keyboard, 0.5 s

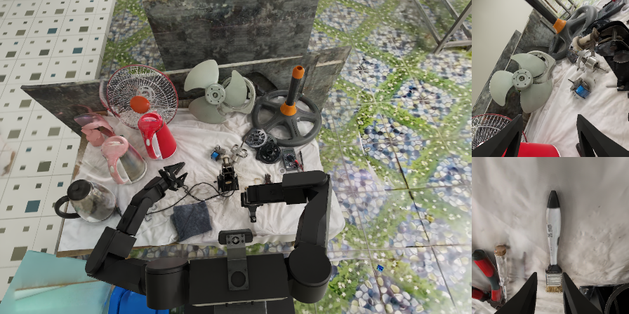R 57 1335 489, -2 98 19, -100 -1 -5, 24. L -250 1134 571, 62 23 75, 35 77 -53, 53. Camera 1385, -1 87 49, 100 1 0

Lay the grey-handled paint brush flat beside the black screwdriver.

R> f1 s1 z2
